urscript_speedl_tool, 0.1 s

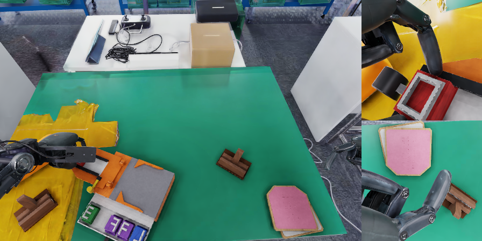R 317 380 145, -52 70 -48, -33 35 88, 62, tips 90 120 71, 58 148 148, 33 95 74, 11 104 76, -11 113 68. L -339 648 320, 18 98 -6, -38 1 -93, 42, tips 51 -123 97, 3 -141 151, -10 -96 73, -31 -98 75, -50 -97 68. Camera 734, 1 81 59, 100 -1 0

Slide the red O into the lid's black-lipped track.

speedl(in_tool([0.000, 0.000, 0.000, 0.00, 0.00, 0.00]), a=5) # right
rq_move(105) # right
set_thumb([0.000, 0.000, 0.000]) # right
set_index([0.000, 0.000, 0.000]) # right
set_middle([0.000, 0.000, 0.000]) # right
set_ring([0.000, 0.000, 0.000]) # right
set_little([0.000, 0.000, 0.000]) # right
speedl(in_tool([0.000, 0.001, -0.009, 0.00, 0.00, 0.00]), a=5) # left
rq_move(130) # left
set_thumb([0.000, 0.000, 0.000]) # left
set_index([0.000, 0.000, 0.000]) # left
set_middle([0.000, 0.000, 0.000]) # left
set_ring([0.000, 0.000, 0.000]) # left
set_little([0.000, 0.000, 0.000]) # left
